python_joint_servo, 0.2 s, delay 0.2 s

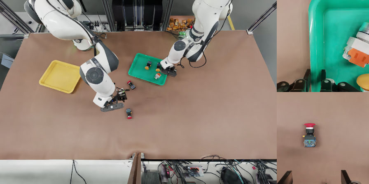R joints 21 38 14 -77 -8 120 23, 633 -124 201, 4 7 -100, 22 -97 -6, 74. L joints -23 15 -14 -151 14 166 -29, 327 262 27, 0 -1 -100, -35 -94 1, 16. Camera 828 26 939, -34 -2 -94, 0 100 -2
right.servo_j([0.362, 0.672, 0.247, -1.347, -0.133, 2.093, 0.409])
right.gripper.move(0.074)
left.servo_j([-0.402, 0.257, -0.240, -2.628, 0.245, 2.901, -0.510])
left.gripper.move(0.016)

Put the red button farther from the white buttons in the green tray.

right.servo_j([0.437, 0.845, 0.214, -1.178, -0.182, 2.124, 0.456])
left.servo_j([-0.400, 0.251, -0.242, -2.641, 0.245, 2.903, -0.504])
left.gripper.move(0.000)
